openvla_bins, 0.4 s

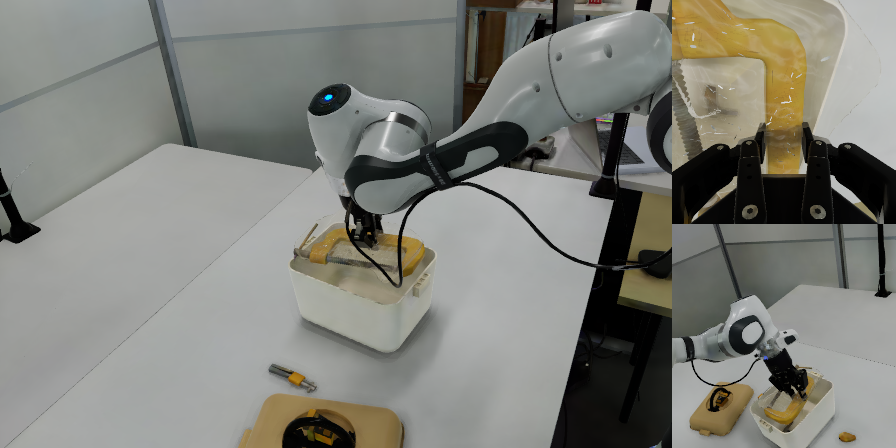R 75 26 1085, 24 61 76, 27 -79 55, 37. Camera 787, -7 -83 -55

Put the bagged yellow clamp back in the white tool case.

131 162 151 128 128 128 0
